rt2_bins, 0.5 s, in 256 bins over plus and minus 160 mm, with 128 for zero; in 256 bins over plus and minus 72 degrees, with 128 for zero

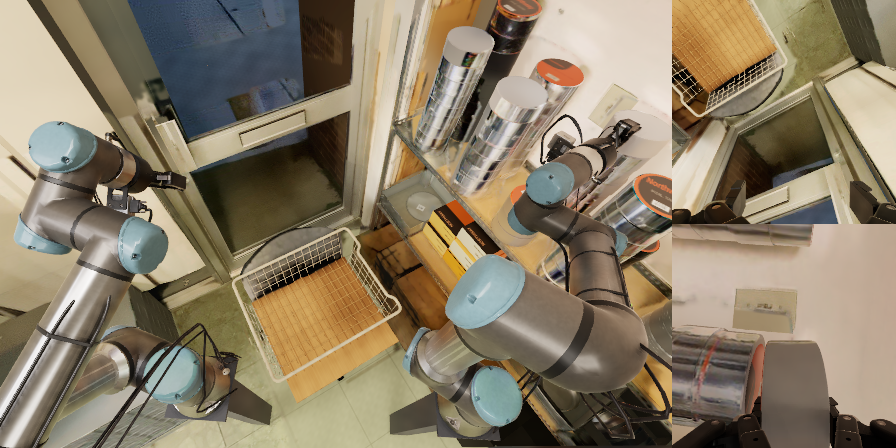R 526 -640 401, 59 -80 -8, 12 -1 99, 51. L 369 427 314, 47 1 -88, -3 100 0, 88. Camera -119 11 966, 54 1 -84, 6 -100 2

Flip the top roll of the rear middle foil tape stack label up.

0 129 128 159 138 188 154 222 128 128 128 128 128 128 0
